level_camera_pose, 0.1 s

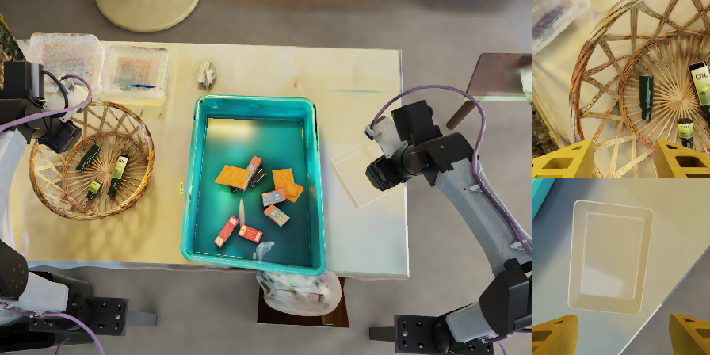R 256 966 330, -15 96 24, 82 -1 57, 55. L -428 933 402, -5 94 32, 80 23 -55, 35. Camera 1116, 0 95 30, 100 0 0
R564741333485596524582499557055 L393733351495594532580523445035

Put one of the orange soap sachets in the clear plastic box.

R561745333483596522580501560054
